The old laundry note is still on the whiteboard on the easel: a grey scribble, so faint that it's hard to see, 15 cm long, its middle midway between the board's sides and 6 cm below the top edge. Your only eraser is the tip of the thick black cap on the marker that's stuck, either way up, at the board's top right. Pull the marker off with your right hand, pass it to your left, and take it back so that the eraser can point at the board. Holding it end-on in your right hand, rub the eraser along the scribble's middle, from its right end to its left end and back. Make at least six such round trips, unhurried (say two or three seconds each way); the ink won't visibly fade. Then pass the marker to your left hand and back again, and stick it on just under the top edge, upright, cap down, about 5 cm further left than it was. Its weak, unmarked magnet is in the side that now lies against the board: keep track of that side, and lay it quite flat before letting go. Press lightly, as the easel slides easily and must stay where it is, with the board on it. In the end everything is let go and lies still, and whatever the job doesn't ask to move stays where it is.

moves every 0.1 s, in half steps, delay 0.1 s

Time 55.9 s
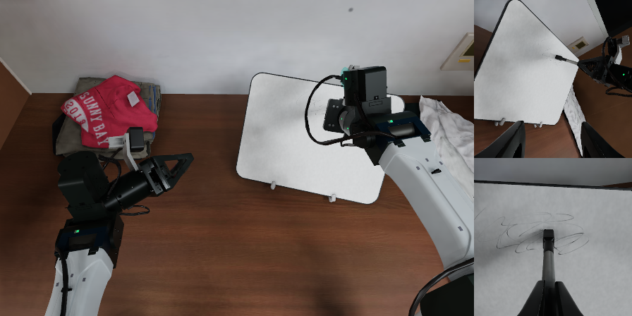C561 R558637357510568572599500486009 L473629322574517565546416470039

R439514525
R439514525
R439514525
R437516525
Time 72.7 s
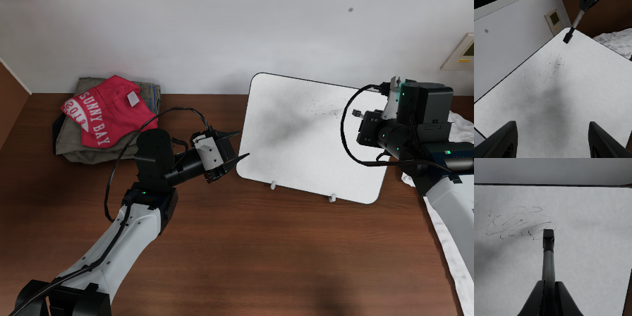C561 R569629343498562578599511493009 L502634335587508549541542419049

R428496467505484514500 L521492515529504515500
R422498468505484516500 L523494515529504517500
R412500462505482518500 L527496517531506519500
R431498471503486514500 L521496515525504515500
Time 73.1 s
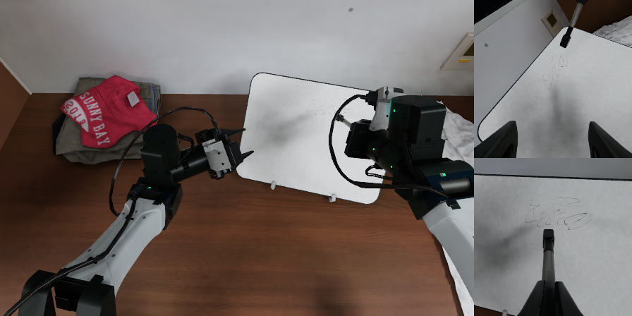C561 R558628338487558580599516504009 L505634337588508547535556425049

R431500471503486514500 L521496513525504515500
R422504470505486516500 L521498513525504515500
R410506464505484518500 L523498515529506517500
R433504471503488514500 L519498513523504515500
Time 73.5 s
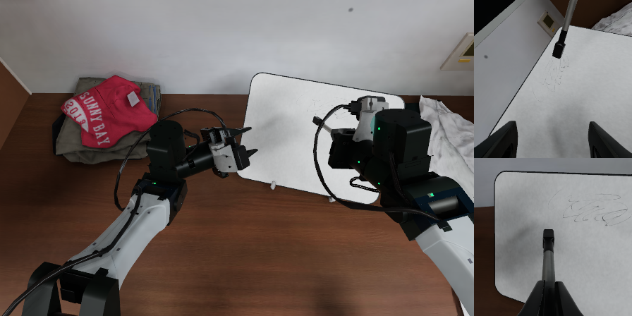C561 R547627333475553581596522515009 L507634338589509545528567431049

R433506473503488514500 L519498511525506515500
R429508473503488514500 L519496511527506515500
R425510472501486514500 L521496511527506515500
R437510475501490512500 L518498509523506515500
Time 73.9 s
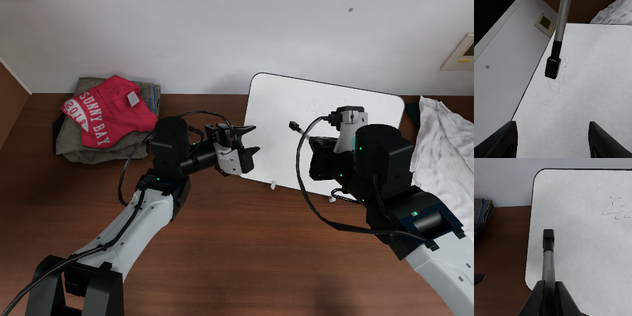C561 R535627329465547581593528524009 L509634339589510544521576439049

R461508486498496508500 L514496509517504511500
R465508488498496508500 L515496511517504511500
R467506490500494508500 L519496511519504511500
R465508488500492508500 L518498509519504511500
